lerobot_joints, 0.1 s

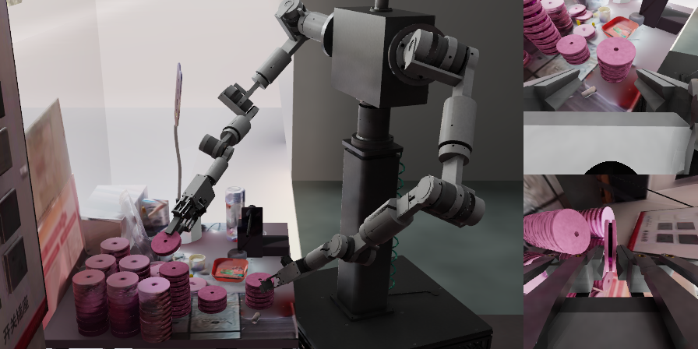R joints 140 -88 -136 -48 17 19 -64, 625 45 239, 68 57 -45, 35 29 89, 15. L joints 69 54 -12 -76 -8 -6 -30, 369 215 108, 21 -72 -66, -96 -28 0, 74. Camera 949 1670 1020, -33 -88 -34, -94 35 0
{"right_j1.pos": 139.7, "right_j2.pos": -88.2, "right_j3.pos": -136.4, "right_j4.pos": -48.0, "right_j5.pos": 16.7, "right_j6.pos": 18.9, "right_j7.pos": -63.8, "right_grip.pos": 20, "left_j1.pos": 68.7, "left_j2.pos": 53.8, "left_j3.pos": -11.8, "left_j4.pos": -76.2, "left_j5.pos": -8.1, "left_j6.pos": -6.2, "left_j7.pos": -29.8, "left_grip.pos": 99}

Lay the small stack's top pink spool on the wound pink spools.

{"right_j1.pos": 139.7, "right_j2.pos": -88.2, "right_j3.pos": -136.4, "right_j4.pos": -48.0, "right_j5.pos": 16.7, "right_j6.pos": 18.9, "right_j7.pos": -63.8, "right_grip.pos": 0, "left_j1.pos": 68.8, "left_j2.pos": 54.3, "left_j3.pos": -11.6, "left_j4.pos": -75.4, "left_j5.pos": -8.0, "left_j6.pos": -6.7, "left_j7.pos": -29.6, "left_grip.pos": 99}
